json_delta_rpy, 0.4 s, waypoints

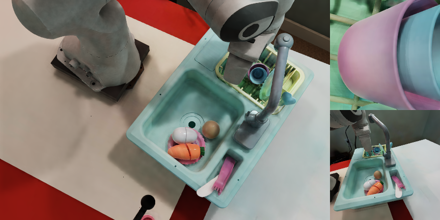R 296 124 108, 5 -20 -98, 4 -98 20, 59. Camera 300 -257 828, -14 25 -96, 87 49 0

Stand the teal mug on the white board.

{"arm": {"position": {"x": -0.3, "y": -1.3, "z": 1.0}, "rotation": {"roll": -0.6, "pitch": 0.2, "yaw": 0.0}, "grip": 0.60}}
